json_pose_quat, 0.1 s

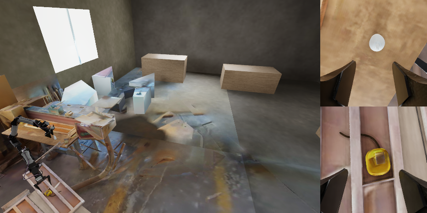R -60 -916 50, -3 -83 -55, -100 4 -1, 87. L 344 -136 70, 39 -41 -82, -73 -69 0, 63. Camera -186 -2428 1556, 71 50 -50, 58 -82 0
{"right": {"position": [-0.060, -0.916, 0.050], "rotation": [0.340, 0.610, -0.635, 0.331], "gripper": 0.087}, "left": {"position": [0.344, -0.136, 0.070], "rotation": [0.118, 0.877, -0.377, 0.273], "gripper": 0.063}}

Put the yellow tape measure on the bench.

{"right": {"position": [-0.068, -0.927, 0.034], "rotation": [0.338, 0.636, -0.591, 0.363]}, "left": {"position": [0.353, -0.149, 0.051], "rotation": [0.117, 0.876, -0.381, 0.274], "gripper": 0.062}}
